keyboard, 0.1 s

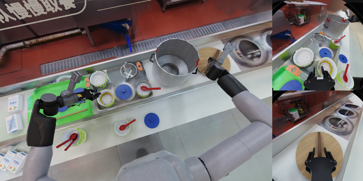R 554 777 507, 46 59 67, 82 0 -57, 40. L -240 743 254, 57 69 45, 73 -18 -66, 28. Camera 845, 0 94 34, 100 0 0

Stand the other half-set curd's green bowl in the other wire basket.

L> d2 f3 w1
